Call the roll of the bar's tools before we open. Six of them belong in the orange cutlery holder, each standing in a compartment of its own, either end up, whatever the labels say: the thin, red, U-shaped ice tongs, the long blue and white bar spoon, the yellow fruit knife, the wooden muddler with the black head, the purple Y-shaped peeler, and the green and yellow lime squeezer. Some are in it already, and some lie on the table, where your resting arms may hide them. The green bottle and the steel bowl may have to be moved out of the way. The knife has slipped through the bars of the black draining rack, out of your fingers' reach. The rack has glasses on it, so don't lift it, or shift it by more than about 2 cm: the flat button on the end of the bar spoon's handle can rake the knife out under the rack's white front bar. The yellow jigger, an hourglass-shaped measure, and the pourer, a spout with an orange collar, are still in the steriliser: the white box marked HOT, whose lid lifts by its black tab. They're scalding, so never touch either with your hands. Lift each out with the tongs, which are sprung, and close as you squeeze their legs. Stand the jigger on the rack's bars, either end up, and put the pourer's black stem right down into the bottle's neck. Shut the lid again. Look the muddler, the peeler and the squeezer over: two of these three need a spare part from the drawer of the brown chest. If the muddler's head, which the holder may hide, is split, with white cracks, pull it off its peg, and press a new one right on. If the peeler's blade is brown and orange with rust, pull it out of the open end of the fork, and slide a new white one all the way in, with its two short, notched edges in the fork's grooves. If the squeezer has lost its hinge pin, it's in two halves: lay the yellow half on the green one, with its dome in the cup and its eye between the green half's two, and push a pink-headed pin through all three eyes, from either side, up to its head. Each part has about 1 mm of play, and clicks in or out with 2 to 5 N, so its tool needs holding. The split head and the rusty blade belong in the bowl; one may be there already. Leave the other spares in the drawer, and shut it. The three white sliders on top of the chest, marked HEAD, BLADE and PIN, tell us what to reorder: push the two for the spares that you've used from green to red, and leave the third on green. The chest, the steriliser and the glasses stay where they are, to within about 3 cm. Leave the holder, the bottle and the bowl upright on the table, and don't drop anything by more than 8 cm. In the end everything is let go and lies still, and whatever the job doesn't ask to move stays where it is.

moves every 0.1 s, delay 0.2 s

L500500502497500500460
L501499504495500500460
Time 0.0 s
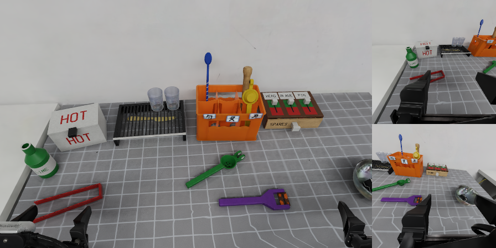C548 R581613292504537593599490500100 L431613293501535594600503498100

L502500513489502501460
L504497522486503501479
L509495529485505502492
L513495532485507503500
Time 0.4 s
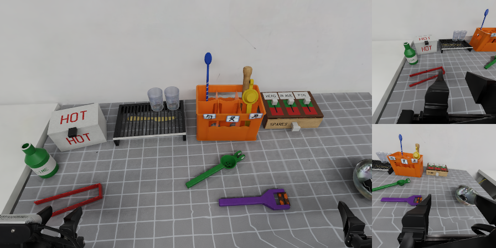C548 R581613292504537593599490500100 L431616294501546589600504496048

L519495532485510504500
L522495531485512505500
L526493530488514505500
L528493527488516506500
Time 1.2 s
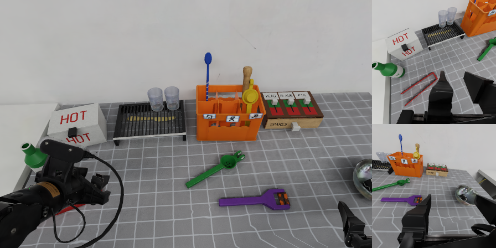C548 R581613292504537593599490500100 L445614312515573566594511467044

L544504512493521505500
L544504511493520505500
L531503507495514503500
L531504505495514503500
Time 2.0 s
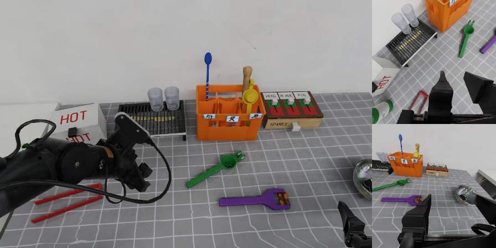C548 R581613292504537593599490500100 L469618318529585544570513430044

L532507500496513502500
L534509498496514502500
L537510497495516503500
L533509497496514502500
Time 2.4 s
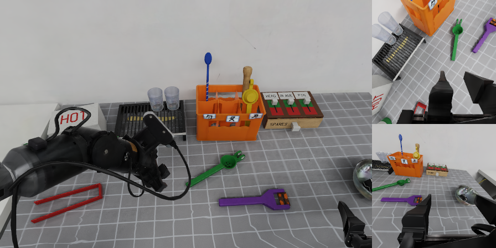C548 R581613292504537593599490500100 L479620319532588536557512419044

L534510495496514502500
L537512493495515502500
L534511493496514502500
L535513490496515502500
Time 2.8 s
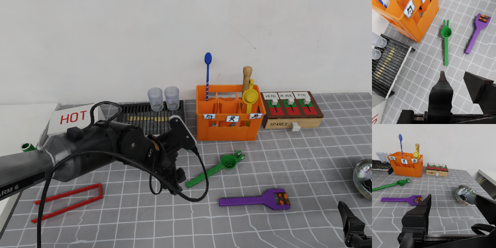C548 R581613292504537593599490500100 L490624318535590527542510410044

L536514488496515502500
L534513489496514502500
L530512488496513501500
L525510489496511501500
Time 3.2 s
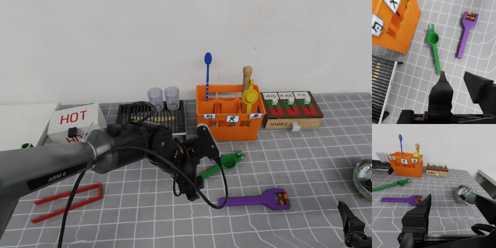C548 R581613292504537593599490500100 L501629315535592517526508404044

L522509489496509500500
L519507491497507500500
L516506492498506500500
L513504494498505500500
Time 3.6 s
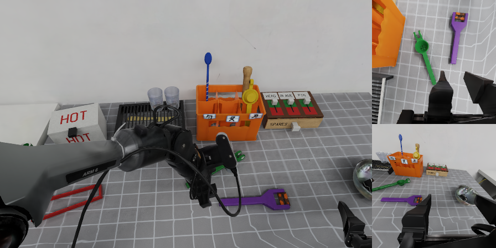C548 R581613292504537593599490500100 L508633312535593509514505401044

L511503494498504500500
L510503494498504500500
L510503494498504500500
L510503494498504500500
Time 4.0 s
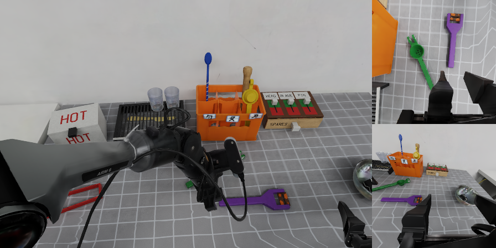C548 R581613292504537593599490500100 L511635310535593507508504400044

L509503494498503500500
L507501495
L505500497
L504499498
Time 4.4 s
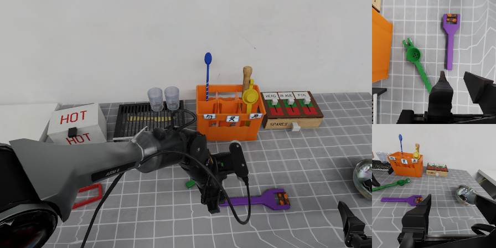C548 R581613292504537593599490500100 L513636309535594505505503400044

L504499498
L503500498
L503500497
L502500498
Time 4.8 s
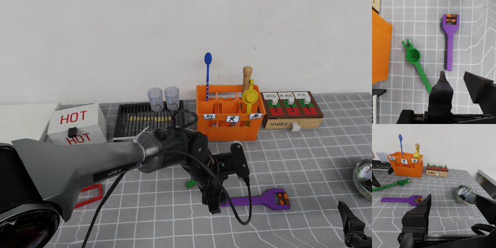C548 R581613292504537593599490500100 L514636309535594504504503400044

L502499499
hold
hold
hold
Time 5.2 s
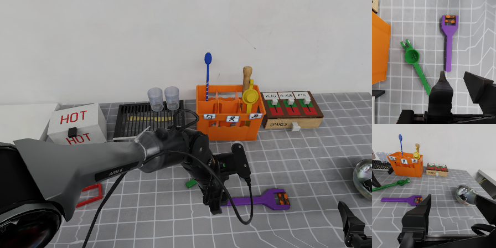C548 R581613292504537593599490500100 L515636308535594503504502400044

hold
L502506500
L504512500
L507519501
L509522502
L509522503
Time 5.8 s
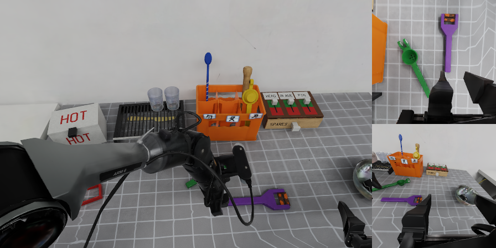C548 R581613292504537593599490500100 L515638308535594502504501400044

L507517503
L506514503
L505511503
L504510503
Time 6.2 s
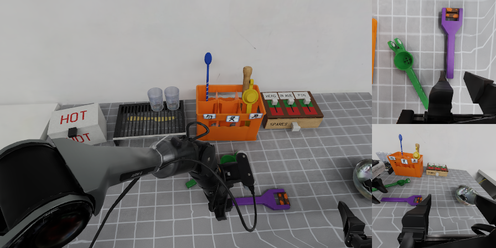C548 R581613292504537593599490500100 L518645307535594502504501400044

L504508503
L504506503
L504506503
L504507503
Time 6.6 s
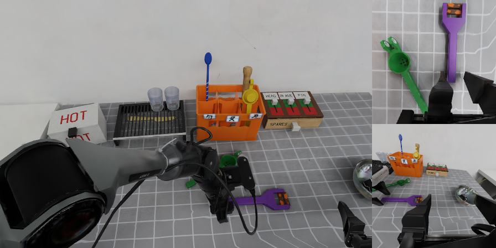C548 R581613292504537593599490500100 L519649307534594502504500400044

L504506504
L503503504
L502501504
L501501503
